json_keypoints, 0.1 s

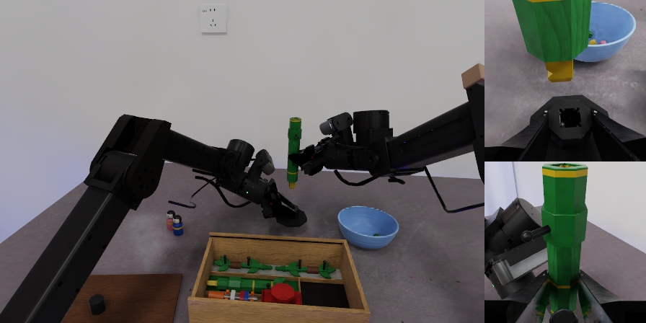R 518 -32 206, 52 82 -23, 84 -53 1, 24. L 519 -26 67, 18 -84 -51, -98 -20 -2, 34. Camera -195 -17 478, 92 14 -38, 15 -99 0
{"right": {"points": [455.7, -130.5, 233.9, 499.9, -20.3, 205.9, 537.0, -43.8, 206.5]}, "left": {"points": [497.1, 74.8, 128.9, 492.7, -31.4, 66.9, 545.5, -20.5, 67.9]}}

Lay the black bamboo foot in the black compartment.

{"right": {"points": [456.5, -130.9, 229.7, 505.4, -24.2, 199.7, 533.7, -42.5, 199.6]}, "left": {"points": [497.1, 75.2, 133.8, 498.3, -30.4, 73.0, 540.3, -22.0, 74.3]}}
